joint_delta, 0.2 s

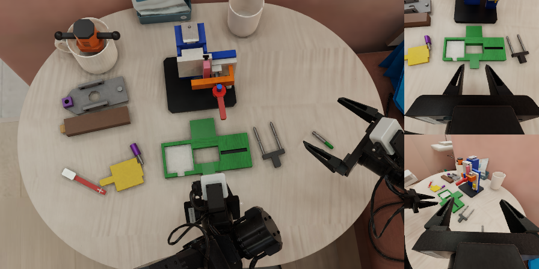R joints -2 104 -21 -68 48 -13, 361 -210 174, 66 73 -20, 74 -67 -1, 96. L joints -66 126 -66 5 48 -57, 284 1 57, 77 5 -63, 7 -100 1, 46. Camera 159 26 910, 26 -1 -97, -6 -100 0

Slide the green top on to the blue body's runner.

R500500500500500500501 L506529522449491506501
